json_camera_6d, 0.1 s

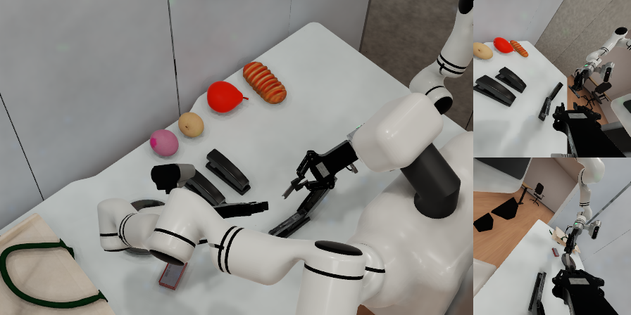R 124 55 1487, -83 54 12, -55 -82 -16, 9. L 42 99 1470, 78 -8 62, 62 -6 -78, 30. Camera 1426, 0 -58 -82
{"right": {"position": [0.124, 0.055, 1.487], "rotation": [-0.011, 0.200, -0.980, -0.554, -0.817, -0.161], "gripper": 0.009}, "left": {"position": [0.042, 0.099, 1.470], "rotation": [-0.096, -0.995, -0.003, 0.618, -0.057, -0.784], "gripper": 0.030}}

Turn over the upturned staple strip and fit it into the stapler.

{"right": {"position": [0.122, 0.063, 1.498], "rotation": [-0.133, 0.161, -0.978, -0.608, -0.792, -0.048], "gripper": 0.000}, "left": {"position": [0.044, 0.116, 1.488], "rotation": [0.014, -0.995, -0.096, 0.661, 0.081, -0.746], "gripper": 0.046}}
